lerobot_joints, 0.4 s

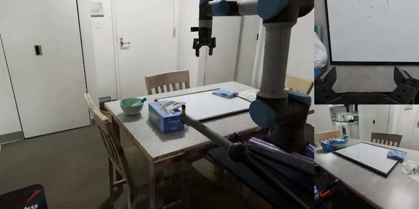R joints -186 -84 87 -90 -91 -4, 534 80 361, -4 -1 -100, -2 -100 1, 85. Camera -557 976 596, 82 -44 -37, -47 -88 0
{"j1.pos": -185.6, "j2.pos": -84.3, "j3.pos": 87.2, "j4.pos": -90.4, "j5.pos": -90.6, "j6.pos": -4.4, "grip.pos": 100}

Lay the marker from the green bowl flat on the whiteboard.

{"j1.pos": -170.4, "j2.pos": -58.6, "j3.pos": 63.6, "j4.pos": -92.3, "j5.pos": -91.5, "j6.pos": -23.3, "grip.pos": 100}
